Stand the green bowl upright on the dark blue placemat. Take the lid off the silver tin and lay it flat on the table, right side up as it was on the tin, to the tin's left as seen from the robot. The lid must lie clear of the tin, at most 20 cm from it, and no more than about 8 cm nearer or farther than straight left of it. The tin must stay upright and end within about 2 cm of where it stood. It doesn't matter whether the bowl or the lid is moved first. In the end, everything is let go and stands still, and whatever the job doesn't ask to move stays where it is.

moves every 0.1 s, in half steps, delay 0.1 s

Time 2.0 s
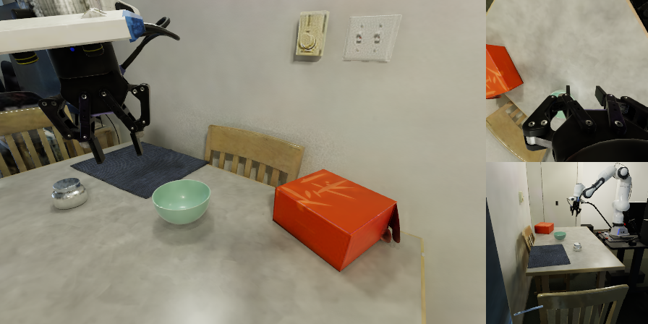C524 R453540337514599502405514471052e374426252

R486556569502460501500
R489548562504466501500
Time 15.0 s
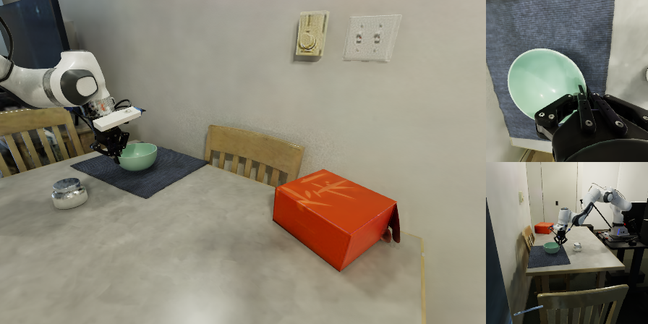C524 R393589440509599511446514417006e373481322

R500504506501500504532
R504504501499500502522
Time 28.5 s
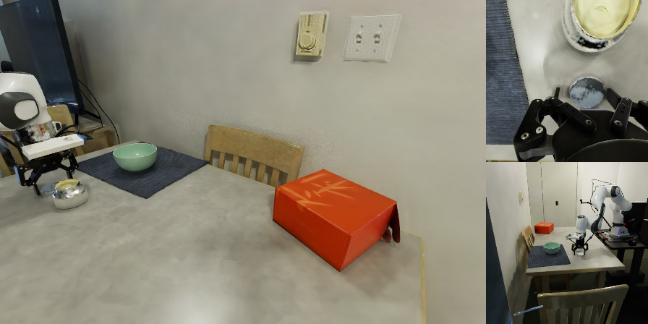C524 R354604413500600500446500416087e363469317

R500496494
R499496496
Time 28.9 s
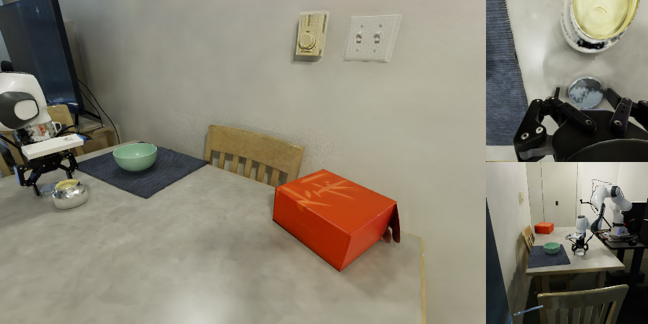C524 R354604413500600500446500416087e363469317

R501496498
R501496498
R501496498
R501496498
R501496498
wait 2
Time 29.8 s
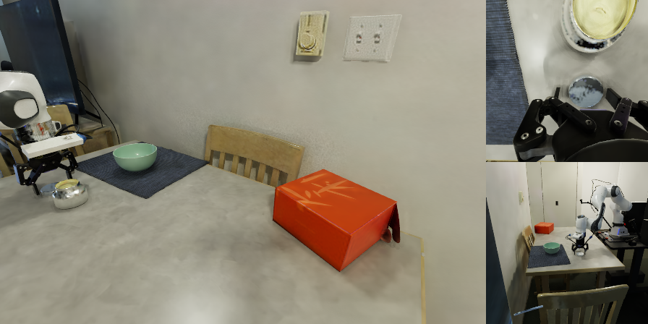C524 R354603413500600499446500416087e363469317

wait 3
R499476497
R499452497
R499412496
R499382496
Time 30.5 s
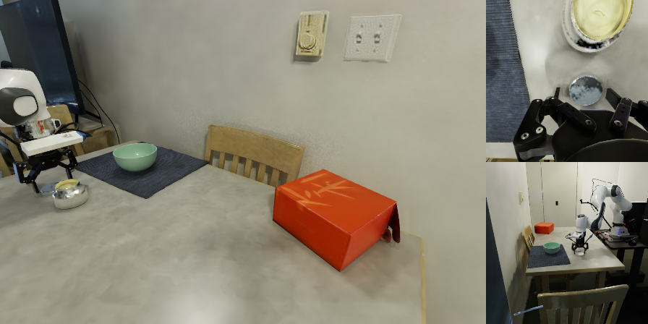C524 R354600413501600499446500416087e363467316

R498380493
R497390491
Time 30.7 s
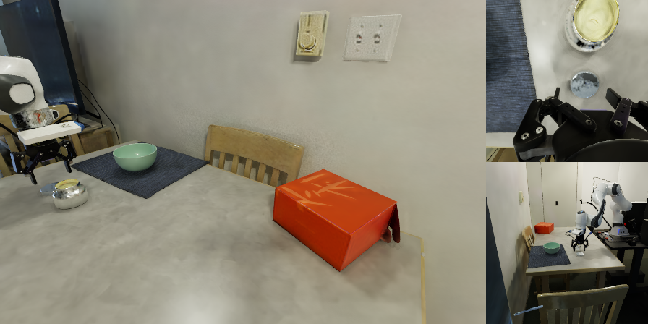C524 R354592414501600500446500416087e363463314

R495432488
R494470487
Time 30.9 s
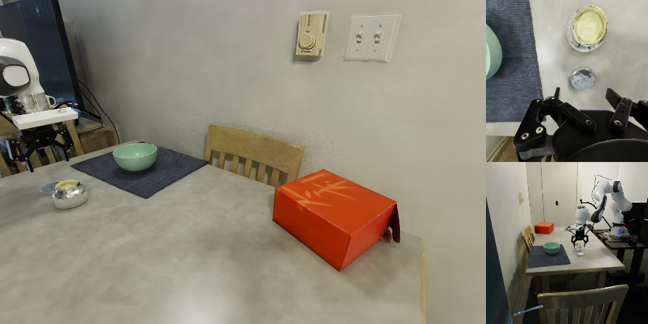C524 R354583414502600500446501416087e363458311

R493496489
R492510491
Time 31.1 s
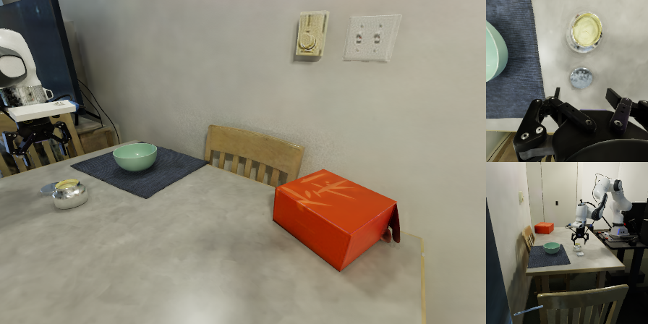C524 R354580413502600500446501416087e363456309

R492508498
R494502505
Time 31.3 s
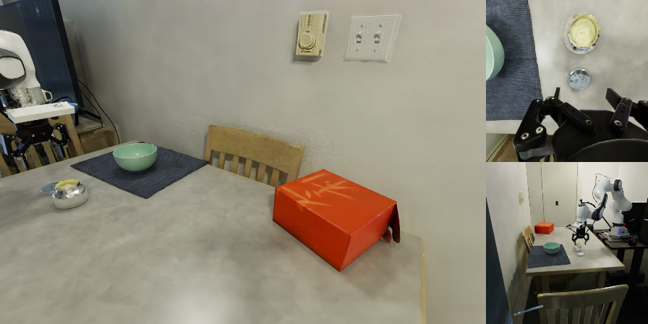C524 R354581411502600499446500416087e363456309

R497498510
R499498510
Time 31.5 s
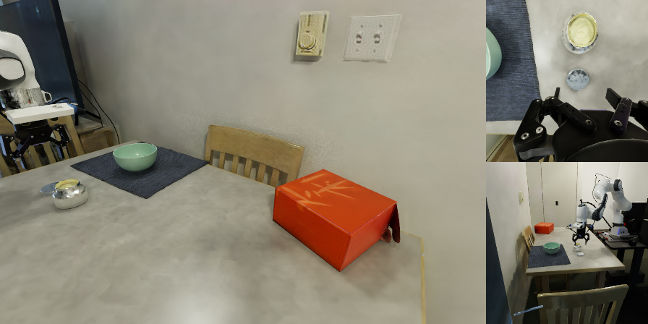C524 R354581411501600498446499416087e363456309

R499498510
R499498508
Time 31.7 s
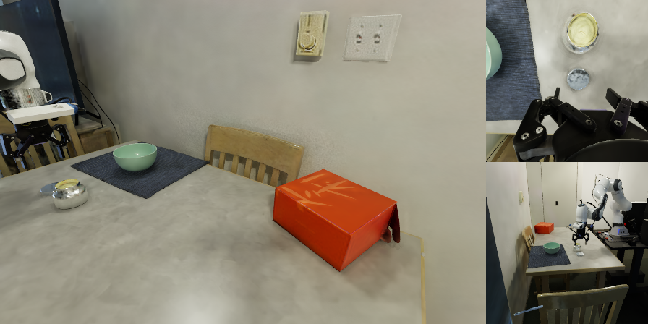C524 R354581411501600499446499416087e363456309

R498500506
R499500504
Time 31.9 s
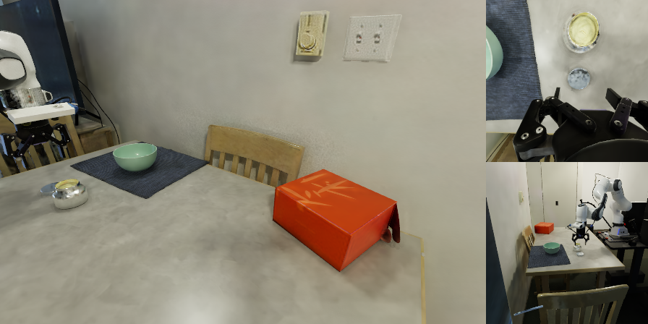C524 R354581412501600499445500416087e363456309

hold
hold
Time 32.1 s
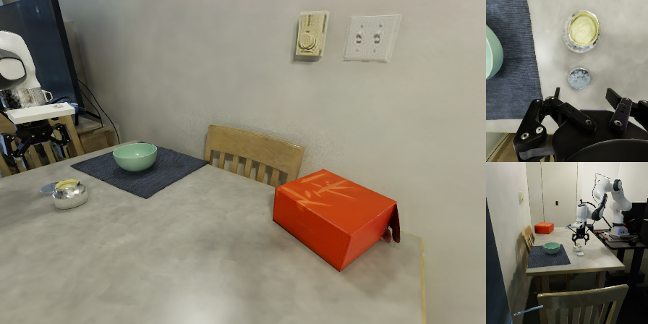C524 R354581412501600499446500416087e363456309

hold
hold
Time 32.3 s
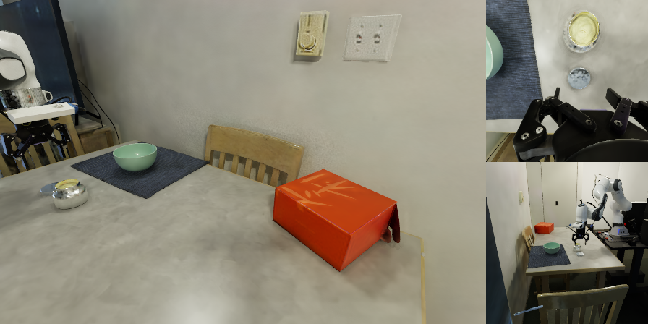C524 R354581412501600499446500416087e363456309

hold
hold
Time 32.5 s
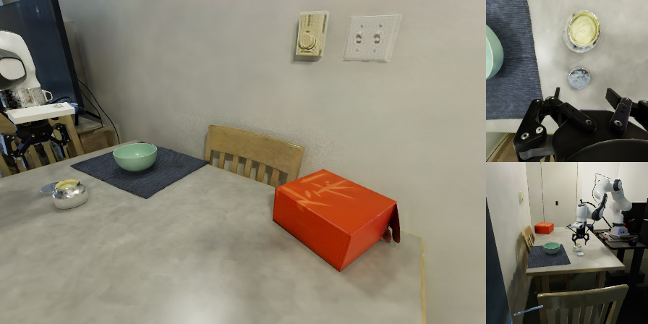C524 R354581412501600500446500416087e363456309

hold
hold
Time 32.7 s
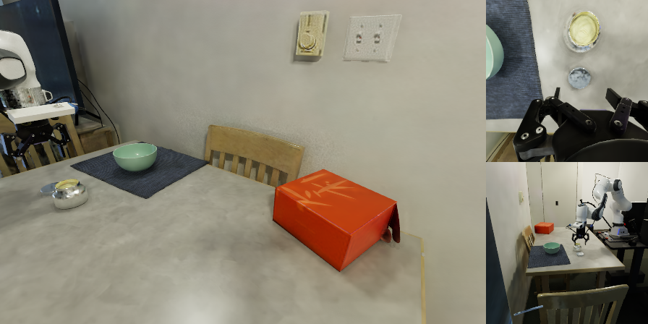C524 R354580412501600500445500416087e363456309

hold
hold
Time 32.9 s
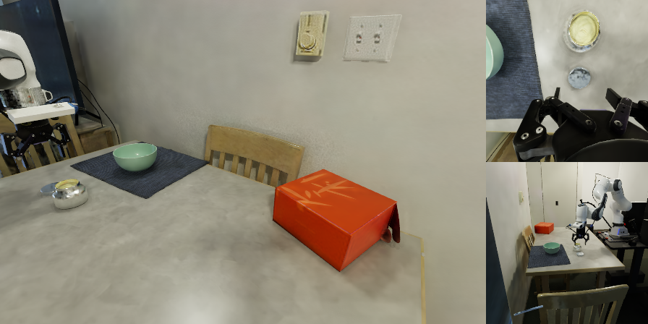C524 R354580412500600500445500416087e363456309

hold
hold
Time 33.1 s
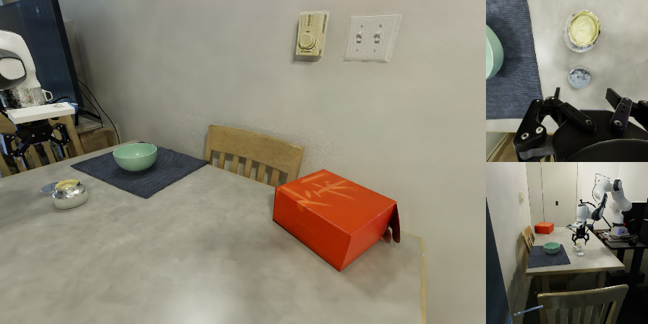C524 R354580412500600500445500416087e363456309

done
